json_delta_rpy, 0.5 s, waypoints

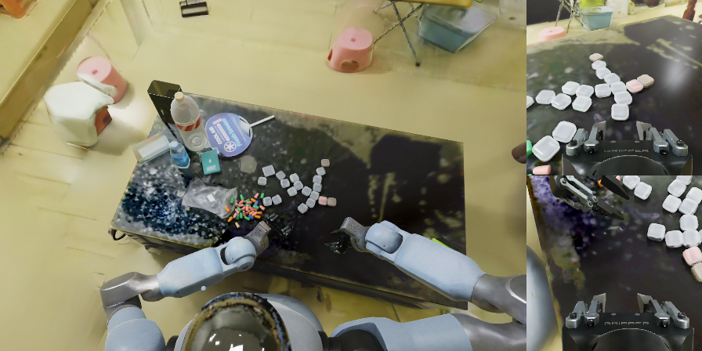R 332 -274 92, 23 31 -92, 83 -55 2, 44. L 426 -139 70, 55 -60 -58, -73 -68 1, 44. Camera 71 -37 1253, 41 -1 -91, -3 -100 -1

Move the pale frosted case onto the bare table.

{"right": {"position": {"x": 2.4, "y": 3.3, "z": -11.2}, "rotation": {"roll": -1.4, "pitch": 2.3, "yaw": 3.7}, "grip": 0.42}, "left": {"position": {"x": 37.9, "y": -41.9, "z": -54.4}, "rotation": {"roll": -0.1, "pitch": -0.6, "yaw": -0.5}}}
